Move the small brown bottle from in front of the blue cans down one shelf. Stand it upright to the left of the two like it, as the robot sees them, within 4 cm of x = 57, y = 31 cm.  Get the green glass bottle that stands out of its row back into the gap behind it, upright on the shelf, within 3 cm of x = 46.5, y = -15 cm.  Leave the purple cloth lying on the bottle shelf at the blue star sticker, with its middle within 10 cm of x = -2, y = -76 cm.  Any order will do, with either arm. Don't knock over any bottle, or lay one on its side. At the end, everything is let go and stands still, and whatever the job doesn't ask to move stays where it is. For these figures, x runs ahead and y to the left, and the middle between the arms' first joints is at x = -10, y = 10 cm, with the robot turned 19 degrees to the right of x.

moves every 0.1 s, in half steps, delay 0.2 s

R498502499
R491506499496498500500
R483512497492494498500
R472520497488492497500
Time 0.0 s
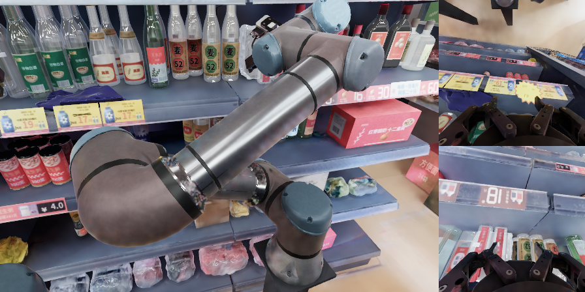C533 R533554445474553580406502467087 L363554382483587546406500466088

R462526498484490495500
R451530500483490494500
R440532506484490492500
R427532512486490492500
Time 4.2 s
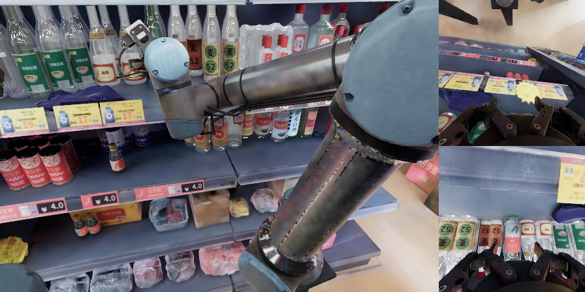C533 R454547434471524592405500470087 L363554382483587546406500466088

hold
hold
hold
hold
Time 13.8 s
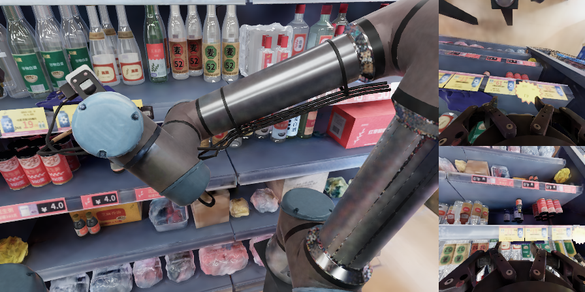C533 R440563381466536587406496465072 L363554382483587546406500466088

R410600551
R396630567498500496500
R387658581
R389684594498500496500
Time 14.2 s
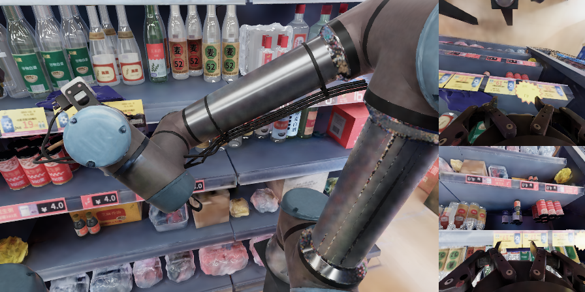C533 R433571384466536587406496465072 L363554382483587546406500466088

R398702602499498495500
R412714606
R430720607
R451714604502498497500
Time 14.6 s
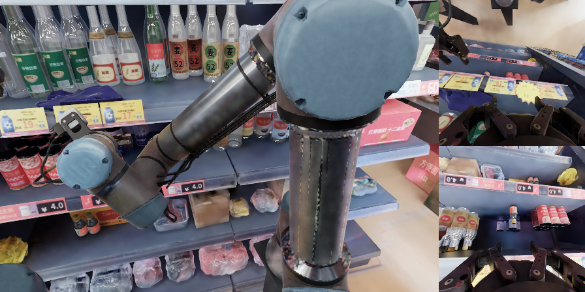C533 R420591395467538586406497465072 L363554382483587546406500466088

R470702594
R485678582
R495648565503498499500
R501608548
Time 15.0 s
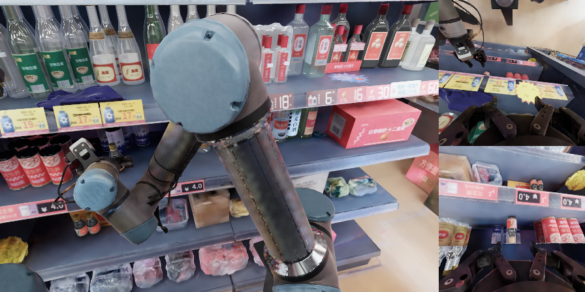C533 R413617407467538586407499464072 L363554382483587546406500466088

R503570530
R501540517
R499520509
R499508506
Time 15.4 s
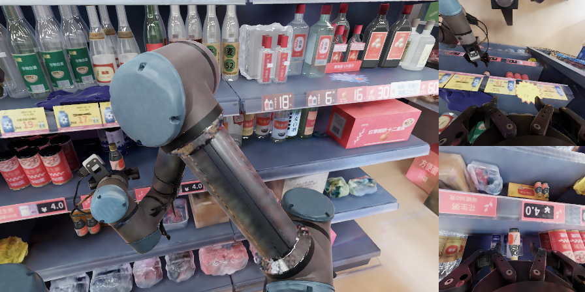C533 R413632413466538586407500464072 L363554382483587546406500466088

R498504503
hold
hold
hold
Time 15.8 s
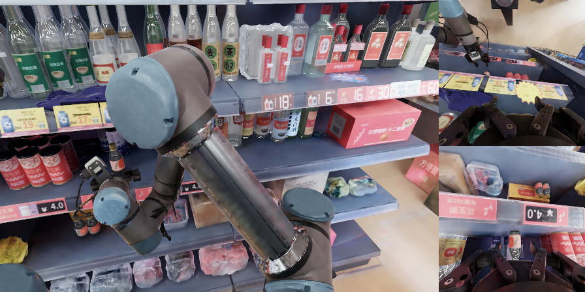C533 R413634414466538586407500464072 L363554382483587546406500466088

hold
R477504545495502497500
R444512630485506493500
R430516675482508491500
R442514657484506492500
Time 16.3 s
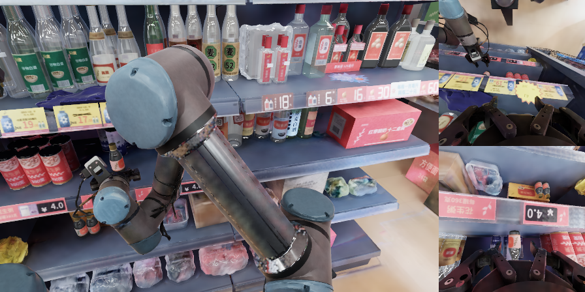C533 R412634416466538586407500464072 L363554382483587546406500466088

R461510614489504495500
R481506566492502498500
R492504533
R496502514
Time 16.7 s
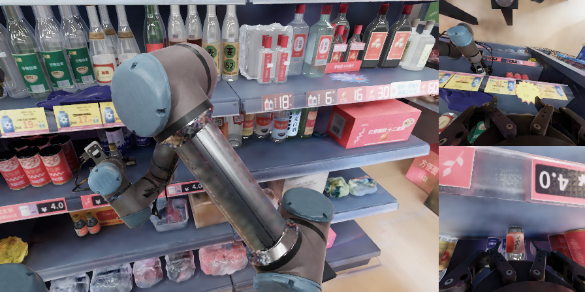C533 R405636434470544584406500466072 L363554382483587546406500466088

R499502506
hold
hold
hold
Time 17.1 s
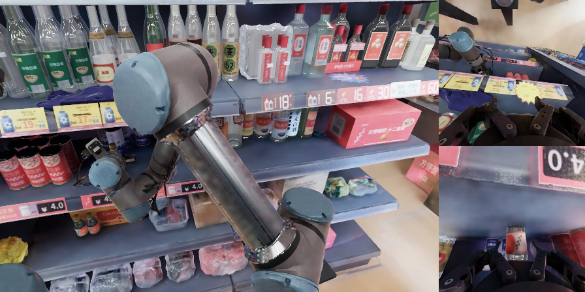C533 R404636437470546584406500466072 L363554382483587546406500466088

hold
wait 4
R501498498500500500460
R500498500500500500460
R500498500500500500460
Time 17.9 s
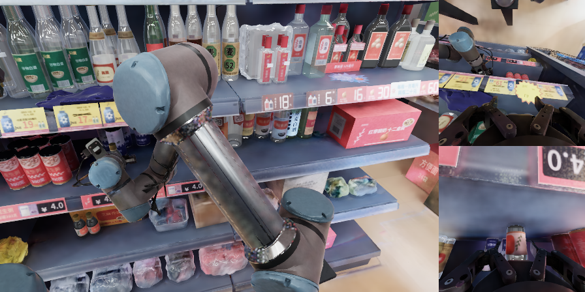C533 R404636437470546584406500466072 L363554382483587546406500466088

R500498500
R500498500500500500460
R500498500500500500460
R500498500500500500460
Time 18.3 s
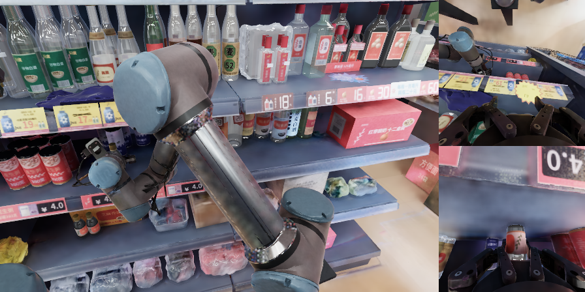C533 R404636437470546584406500466046 L363554382483587546406500466088

R499498502500500500460
R506474483500500500460
R512452465
R520434437
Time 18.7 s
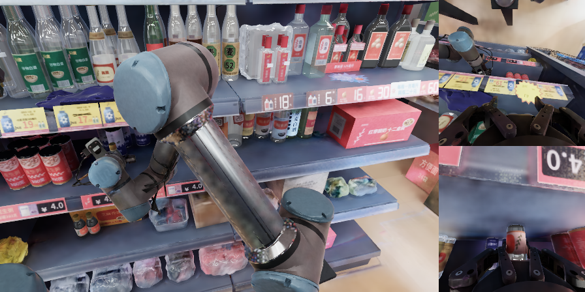C533 R404636437470546584406500466045 L363554382483587546406500466088

R528422416
R524438430
R518458448
R512476470
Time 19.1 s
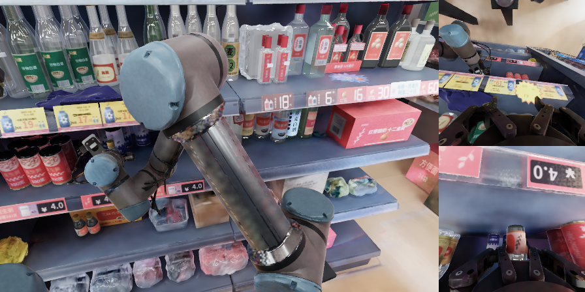C533 R406629430470546584406500466045 L363554382483587546406500466088

R505490484
R502496492
hold
hold
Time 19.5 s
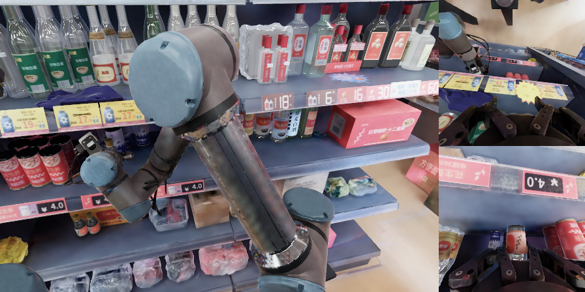C533 R408625426470546584406500466045 L363554382483587546406500466088

hold
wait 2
R473508448500484500490
R426526326502450501490
R394540198503416502490
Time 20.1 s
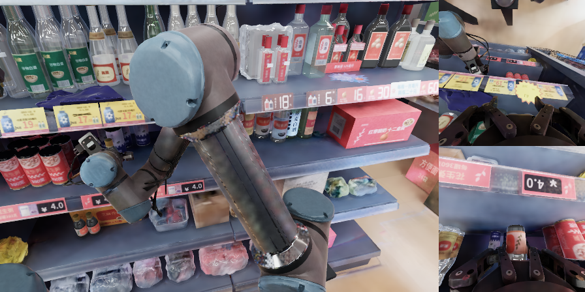C533 R408624425470546584406500466045 L363554382483587546406500466088

R407540223503424499490
R435530284503442499490
R456524311503450499490
R474516374502466501490
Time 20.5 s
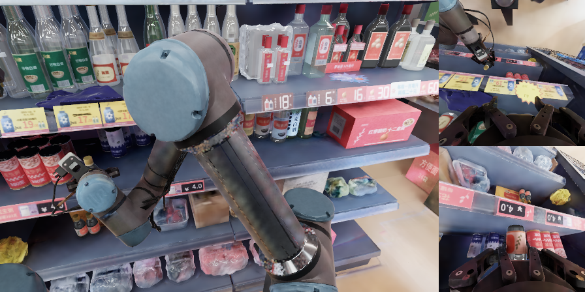C533 R397628400450545574417500444045 L363554382483587546406500466088

R483512412502476501490
R492508448500486500490
R495506474500492500490
R498504487
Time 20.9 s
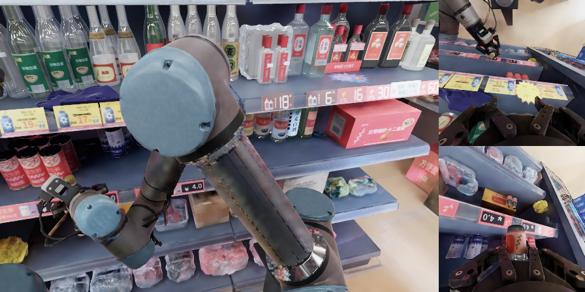C533 R393629382438544565427500431045 L363554382483587546406500466088

R499504495
R499504497
hold
hold
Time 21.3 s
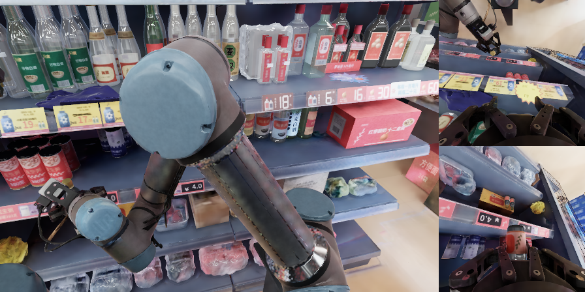C533 R393630380437544564429500430045 L363554382483587546406500466088

hold
R490508501
R465536500499494502490
R431576498501484503490
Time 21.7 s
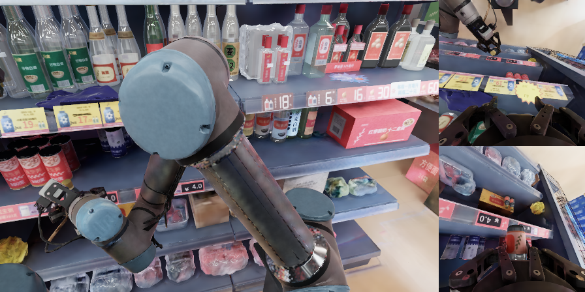C533 R393630380437544564429500429045 L363554382483587546406500466088

R398622494501472505490
R377666490504464509490
R373700486505456510490
R385720481509454512490
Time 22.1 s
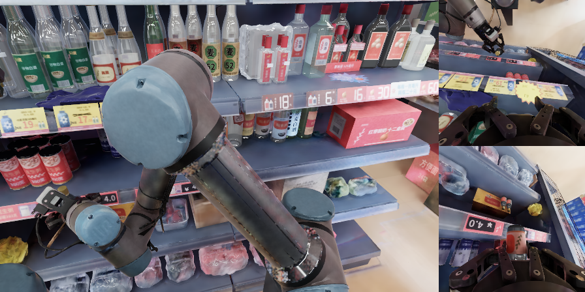C533 R386638379433544560433500425045 L363554382483587546406500466088

R409720477511454513490
R436698475511460513490
R460654478508468510490
R479604485506478506490
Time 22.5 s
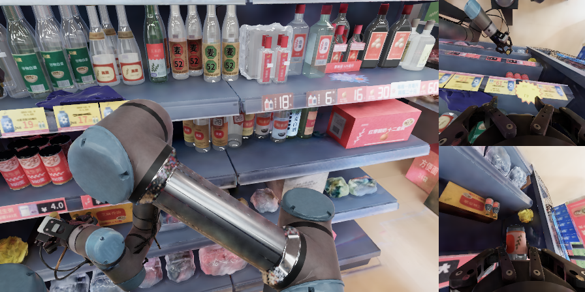C533 R372664377421539547448499414045 L363554382483587546406500466088

R489560491504488505490
R495530497502494504490
R498512499
R497504501
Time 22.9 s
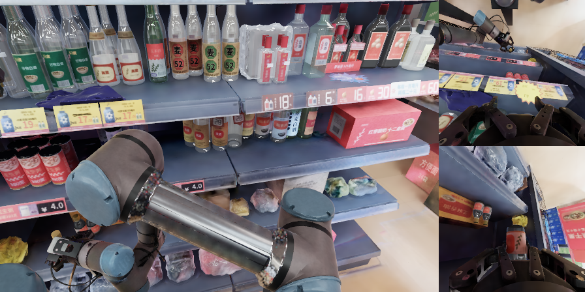C533 R368679375415535539458500409045 L363554382483587546406500466088

hold
hold
hold
hold
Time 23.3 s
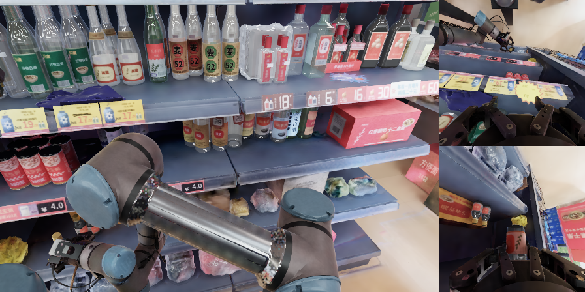C533 R368680374414534539459500409045 L363554382483587546406500466088

R495504504498502499490
R483516516498506496490
R464536532496510495490
R443560552494518494490
R420582573493524493490
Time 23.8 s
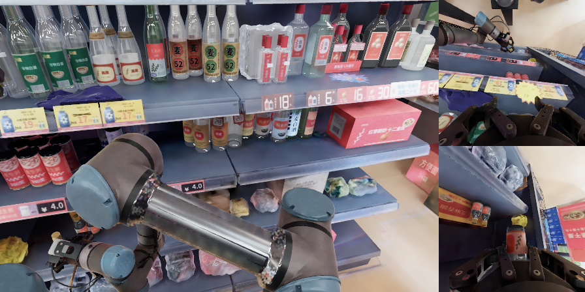C533 R367680375415534539458500409045 L363554382483587546406500466088

R403600590491532492490
R390612606489538491490
R384618617489544491490
R384620624489548491490
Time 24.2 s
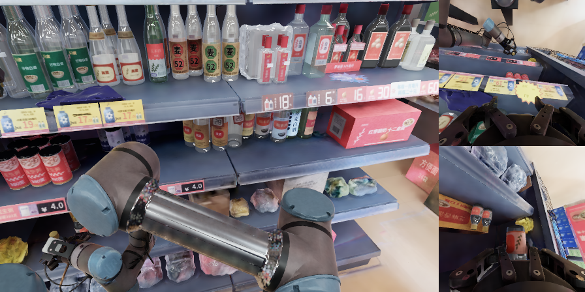C533 R358689383420538546450498414045 L363554382483587546406500466088

R388616626491550492490
R399608623494552491490
R411598619495552492490
R427584612497550493490
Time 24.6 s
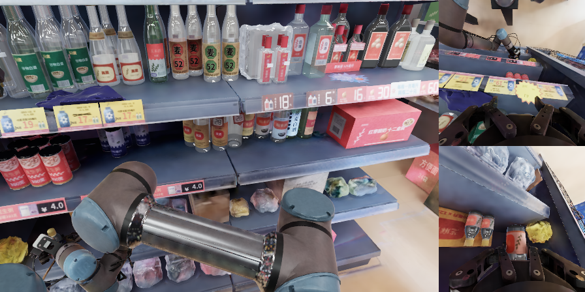C533 R344703398431543559434497425045 L363554382483587546406500466088

R440570602499548495490
R456556591500544496490
R468542579500540496490
R481530566502534497490
